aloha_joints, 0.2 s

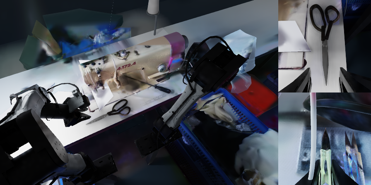R joints -77 120 71 -32 -44 -75, 202 -514 16, 71 4 -71, 4 -100 -2, 17. L joints 9 84 51 -64 39 101, 217 88 100, 0 -64 -77, -100 -2 2, 40. Camera -126 2 703, 47 -24 -85, -44 -90 0
[0.162, 1.469, 0.885, -1.124, 0.683, 1.757, 0.41, -1.341, 2.094, 1.245, -0.558, -0.771, -1.314, 0.17]

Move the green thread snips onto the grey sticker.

[0.162, 1.469, 0.885, -1.124, 0.683, 1.757, 0.40, -1.342, 2.091, 1.239, -0.555, -0.764, -1.316, 0.14]
